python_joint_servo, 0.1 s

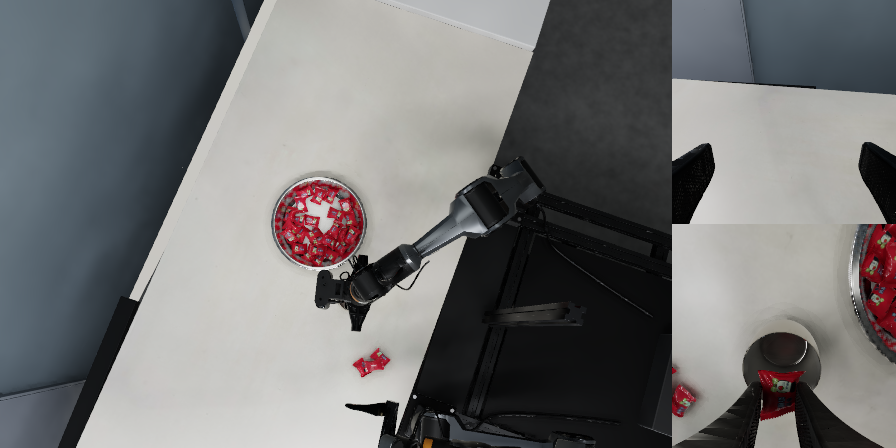R joints 55 121 -100 1 66 38, 261 79 118, 6 9 -99, 25 -97 -7, 23. L joints 17 24 -45 -3 46 3, 190 335 339, 92 12 -37, 13 -99 0, 100. Camera 282 164 1463, 6 -16 -98, -93 -35 0
right.servo_j([0.953, 2.114, -1.744, 0.020, 1.150, 0.665])
right.gripper.move(0.023)
left.servo_j([0.304, 0.426, -0.777, -0.047, 0.801, 0.049])
left.gripper.move(0.100)

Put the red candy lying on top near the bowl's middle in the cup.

right.servo_j([0.949, 2.135, -1.748, 0.025, 1.142, 0.658])
right.gripper.move(0.012)
